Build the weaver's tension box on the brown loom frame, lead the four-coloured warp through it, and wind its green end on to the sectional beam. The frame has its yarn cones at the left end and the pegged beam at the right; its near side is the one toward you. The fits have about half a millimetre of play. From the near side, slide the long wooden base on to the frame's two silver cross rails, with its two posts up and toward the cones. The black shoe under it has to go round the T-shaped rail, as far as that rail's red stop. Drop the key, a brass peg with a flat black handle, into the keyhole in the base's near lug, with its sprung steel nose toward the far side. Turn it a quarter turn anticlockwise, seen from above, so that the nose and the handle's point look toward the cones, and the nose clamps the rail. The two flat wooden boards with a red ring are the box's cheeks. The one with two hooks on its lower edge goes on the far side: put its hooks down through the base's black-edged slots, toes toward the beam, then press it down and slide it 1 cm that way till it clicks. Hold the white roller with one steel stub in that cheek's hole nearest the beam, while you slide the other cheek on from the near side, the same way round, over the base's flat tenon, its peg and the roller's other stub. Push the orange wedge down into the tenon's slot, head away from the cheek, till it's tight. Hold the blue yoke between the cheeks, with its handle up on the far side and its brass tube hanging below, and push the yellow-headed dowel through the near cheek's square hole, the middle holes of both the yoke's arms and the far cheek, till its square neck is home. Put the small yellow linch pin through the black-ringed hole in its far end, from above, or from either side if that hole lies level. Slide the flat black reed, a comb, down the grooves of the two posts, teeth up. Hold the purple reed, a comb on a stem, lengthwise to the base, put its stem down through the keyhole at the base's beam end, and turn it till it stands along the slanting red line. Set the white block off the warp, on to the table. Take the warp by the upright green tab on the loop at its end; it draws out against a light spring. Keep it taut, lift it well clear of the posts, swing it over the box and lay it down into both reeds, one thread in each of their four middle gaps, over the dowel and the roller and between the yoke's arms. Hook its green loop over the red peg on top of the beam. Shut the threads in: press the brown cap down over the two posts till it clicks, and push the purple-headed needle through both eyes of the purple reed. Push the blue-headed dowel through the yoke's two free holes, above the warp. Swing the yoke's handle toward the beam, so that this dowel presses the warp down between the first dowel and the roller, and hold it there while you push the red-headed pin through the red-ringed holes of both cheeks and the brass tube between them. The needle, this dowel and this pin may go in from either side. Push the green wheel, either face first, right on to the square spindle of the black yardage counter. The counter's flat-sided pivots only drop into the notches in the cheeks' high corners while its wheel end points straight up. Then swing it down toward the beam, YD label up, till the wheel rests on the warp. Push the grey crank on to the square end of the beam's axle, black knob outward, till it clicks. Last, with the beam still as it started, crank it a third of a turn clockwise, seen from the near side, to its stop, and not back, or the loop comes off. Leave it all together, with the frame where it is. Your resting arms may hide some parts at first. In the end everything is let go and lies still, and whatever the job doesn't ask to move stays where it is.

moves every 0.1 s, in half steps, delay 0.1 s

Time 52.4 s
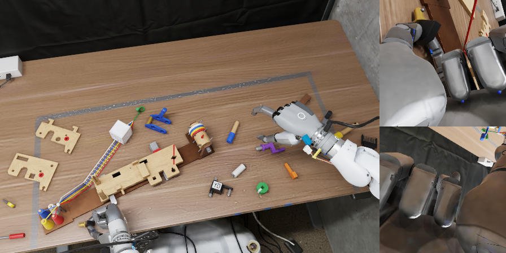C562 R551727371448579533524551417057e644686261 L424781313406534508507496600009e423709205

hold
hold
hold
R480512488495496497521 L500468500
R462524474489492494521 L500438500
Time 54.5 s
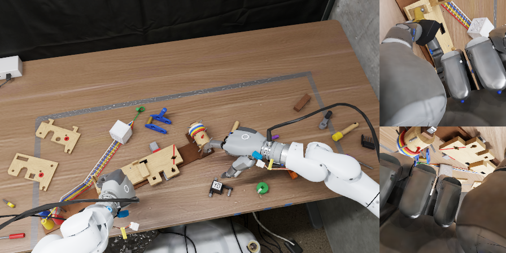C562 R522747351461592496553519417077e635697274 L446745325441578520545512589008e400682220

L534468546495512485495e498524559
L550472547492514480495
L544474546493514484495
L541478547493514484495e510536571
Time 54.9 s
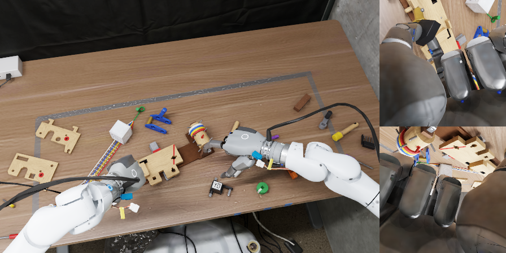C562 R522747351461592496553519417077e635697275 L455740332452586519555512583008e400683233

L554482548490514480495e519550579
L550484543492512480495
L548490544492514480495
L556498544488516477495
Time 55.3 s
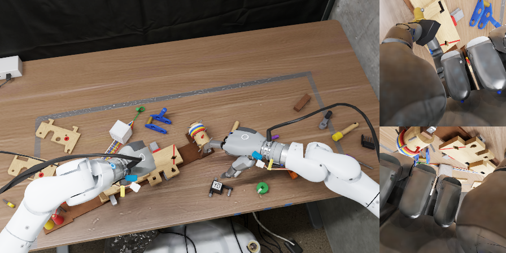C562 R522747351461592496553519417077e636697274 L465738339466593517564510576008e402689247

L547498538489514482495
L545502538489514482495
L553510541486518477495
L541508531489512482495
